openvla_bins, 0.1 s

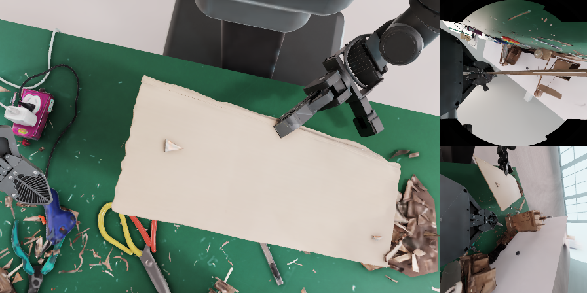R -248 71 654, 59 63 51, -66 74 -14, 0. L 109 -31 852, -73 56 -40, 42 -11 -90, 3. Camera 983, 0 -19 -98

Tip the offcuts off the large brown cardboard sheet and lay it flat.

128 128 128 128 128 128 0 128 128 128 128 128 128 0
